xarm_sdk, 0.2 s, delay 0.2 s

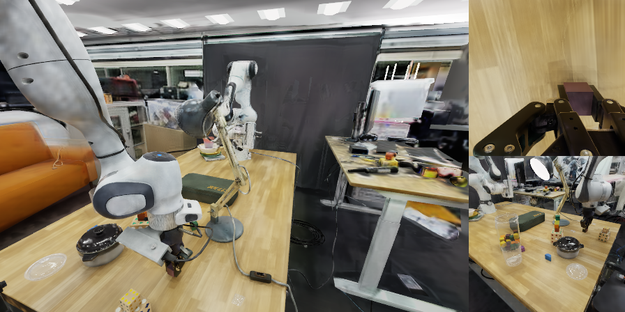R 476 -139 28, 0 0 -100, -5 100 0, 26. Camera 200 -494 515, 82 47 -32, 50 -86 2
arm.set_servo_cartesian([475.7, -139.0, 28.1, 179.9, 0.3, -177.2])
arm.set_gripper_position(249)

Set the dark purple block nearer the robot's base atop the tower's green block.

arm.set_servo_cartesian([489.2, -75.1, 146.7, 179.7, -0.7, -169.7])
arm.set_gripper_position(4)
